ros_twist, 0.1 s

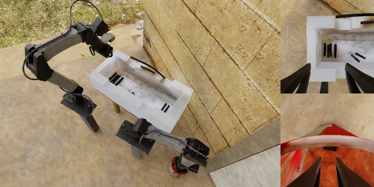R 52 -530 85, 7 -9 -99, -82 -57 -1, 25. L 280 158 669, 42 -4 -91, -10 -100 0, 60. Camera -252 -374 1401, 45 26 -85, 50 -87 0

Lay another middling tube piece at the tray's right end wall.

right_twist: {linear: {x: 0.001, y: 0.004, z: 0.218}, angular: {x: 0.04, y: 0.02, z: 0.00}}
right_gripper: {position: 0.026}
left_twist: {linear: {x: 0.000, y: 0.000, z: 0.000}, angular: {x: 0.00, y: 0.00, z: 0.00}}
left_gripper: {position: 0.060}
